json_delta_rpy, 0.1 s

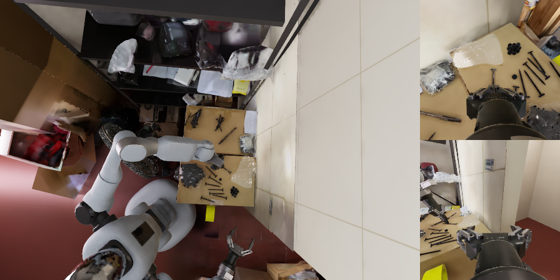R 420 -342 179, 92 27 -29, 28 -96 0, 102. L 555 -25 56, 11 -44 -89, -97 -23 0, 3. Camera 497 26 1415, 8 9 -99, 75 -66 0

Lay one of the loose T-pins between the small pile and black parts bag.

{"left": {"position": {"x": -1.3, "y": 0.8, "z": 7.9}, "rotation": {"roll": 0.1, "pitch": 0.1, "yaw": 0.0}, "grip": 0.00}}
